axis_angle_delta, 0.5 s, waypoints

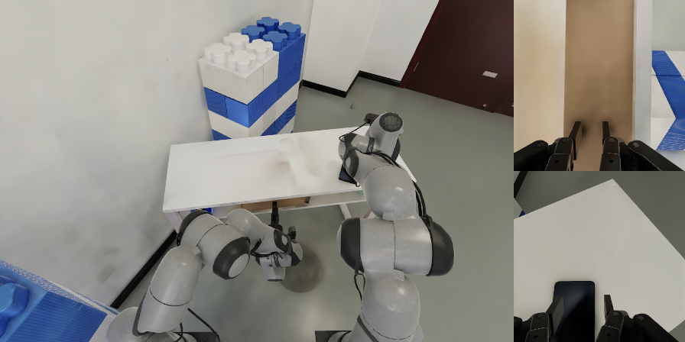R 727 -476 897, 49 -20 -85, -39 -92 0, 49. L 593 -70 637, 100 -5 0, 0 -1 -100, 26. Camera -54 8 1706, 63 1 -78, -1 -100 -1

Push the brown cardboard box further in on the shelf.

right position: 0.0 0.0 0.0; gripper: 4.9
left position: 0.9 -0.4 -0.4; rotation: 0.65 0.23 -0.72 1.9; gripper: 2.7
